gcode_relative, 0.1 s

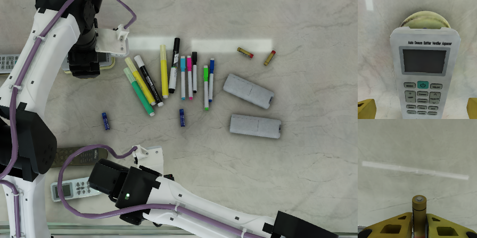R 138 57 52, -3 -3 -100, 15 -99 3, 10. L 467 230 62, 5 19 -98, -99 -11 -7, 74. Camera 151 -1 847, 20 1 -98, 0 -100 -1

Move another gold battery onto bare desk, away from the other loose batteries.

T1 G91 G1 X0.9 Y7.7 Z-4.7 A0.7 B-0.3 C-0.3 S5.0
T2 G91 G1 X-0.4 Y0.2 Z-0.4
